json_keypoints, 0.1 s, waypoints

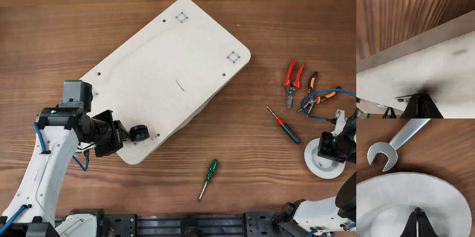R 194 -420 19, -3 -13 -99, -34 -93 13, 2. L 231 168 134, 9 -47 -88, 97 22 -2, 5. Camera 33 26 909, 30 0 -95, -2 -100 -1
{"right": {"points": [198.3, -404.6, 137.6, 197.9, -409.9, 17.2, 190.4, -430.5, 20.2]}, "left": {"points": [219.7, 224.0, 239.6, 242.5, 170.5, 134.0, 218.6, 165.0, 134.4]}}

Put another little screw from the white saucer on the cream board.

{"right": {"points": [197.0, -404.8, 137.6, 197.4, -410.9, 17.3, 190.6, -429.5, 19.9]}, "left": {"points": [217.9, 223.9, 239.9, 248.4, 171.8, 134.5, 211.6, 163.5, 134.8]}}
